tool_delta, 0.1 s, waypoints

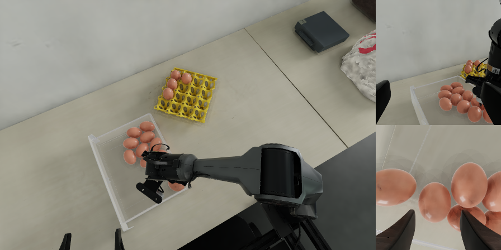R -79 691 129, -1 99 16, -82 -10 56, 48. L -216 508 -57, -8 1 100, 99 11 8, 99. Camera 755, -1 92 39, 100 1 0

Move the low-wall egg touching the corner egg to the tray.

R500495526502498500499 L500500500500500500500
